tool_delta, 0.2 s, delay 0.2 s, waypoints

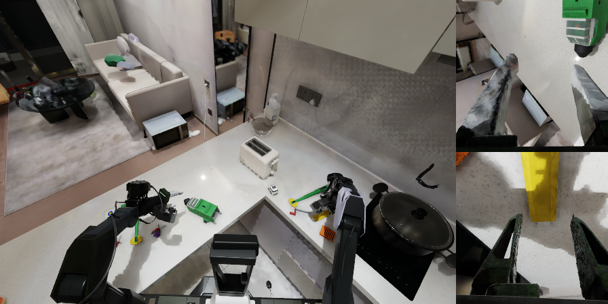R 512 915 475, 16 99 5, -25 -1 97, 41. L -224 718 422, 54 61 58, -35 79 -50, 52. Camera 966, 0 72 70, 100 0 0

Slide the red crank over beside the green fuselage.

R536510484484497556500 L499501501501499500501
